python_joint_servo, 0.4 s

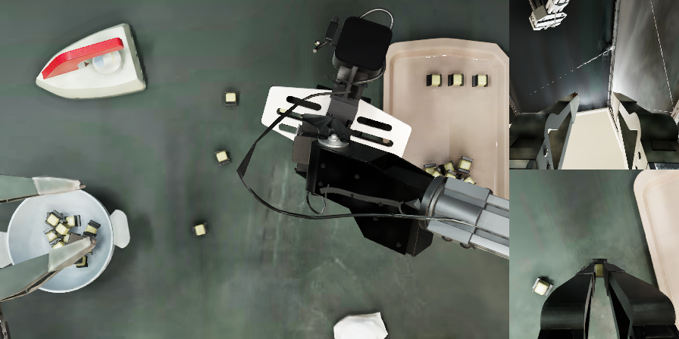R joints -24 29 3 -32 60 99, 279 -96 39, 41 -16 -90, -30 -95 3, 12. L joints 36 -29 58 30 -53 -25, 148 130 368, 19 -93 33, 98 21 0, 42. Camera 145 7 861, 7 0 -100, -1 -100 0
right.servo_j([-0.424, 0.503, 0.053, -0.558, 1.044, 1.732])
right.gripper.move(0.012)
left.servo_j([0.623, -0.505, 1.020, 0.524, -0.918, -0.440])
left.gripper.move(0.042)

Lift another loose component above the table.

right.servo_j([-0.431, 0.355, -0.179, -0.207, 1.330, 1.166])
right.gripper.move(0.000)
left.gripper.move(0.043)
